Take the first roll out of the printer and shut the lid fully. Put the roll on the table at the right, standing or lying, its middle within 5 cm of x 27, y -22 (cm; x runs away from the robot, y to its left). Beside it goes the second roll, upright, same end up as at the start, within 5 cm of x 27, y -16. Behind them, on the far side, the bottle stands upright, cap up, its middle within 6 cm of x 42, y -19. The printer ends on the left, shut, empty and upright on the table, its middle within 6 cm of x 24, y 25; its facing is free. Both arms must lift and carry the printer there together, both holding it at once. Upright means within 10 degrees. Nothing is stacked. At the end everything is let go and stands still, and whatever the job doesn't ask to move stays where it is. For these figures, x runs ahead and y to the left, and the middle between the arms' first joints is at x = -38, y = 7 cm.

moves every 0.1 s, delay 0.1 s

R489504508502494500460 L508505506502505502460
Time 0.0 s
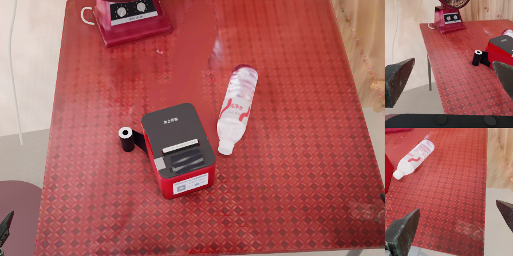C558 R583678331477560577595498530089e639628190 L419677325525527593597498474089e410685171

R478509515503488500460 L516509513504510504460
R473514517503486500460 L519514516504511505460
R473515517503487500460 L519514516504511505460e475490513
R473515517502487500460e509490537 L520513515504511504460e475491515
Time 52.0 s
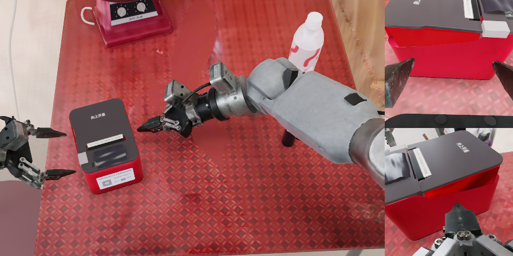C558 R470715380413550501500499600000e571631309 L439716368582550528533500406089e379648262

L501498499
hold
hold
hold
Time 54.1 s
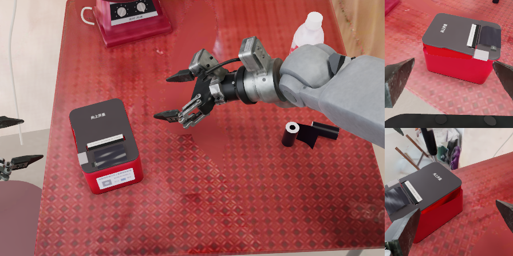C558 R483693385416550522525500597088e591611303 L427694364573550547554500416089e368638241

hold
hold
hold
hold
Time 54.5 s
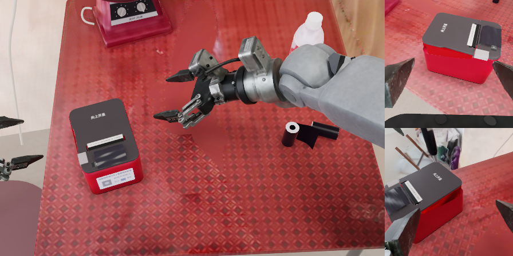C558 R483693385416550522525500597088e591611303 L427694364573550547554500416089e368638241

hold
hold
hold
hold
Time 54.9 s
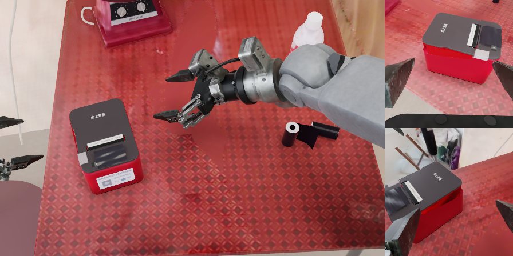C558 R483693385416550522525500597088e591611303 L427694364573550547554500416089e368638241

hold
hold
hold
hold
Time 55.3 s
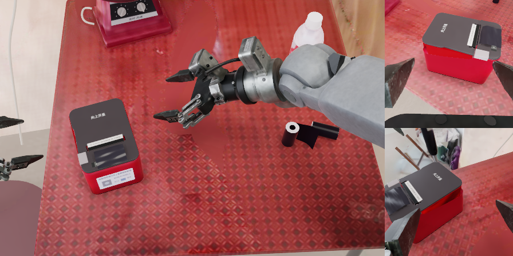C558 R483693385416550522525500597088e591611303 L427694364573550547554500416089e368638241

done
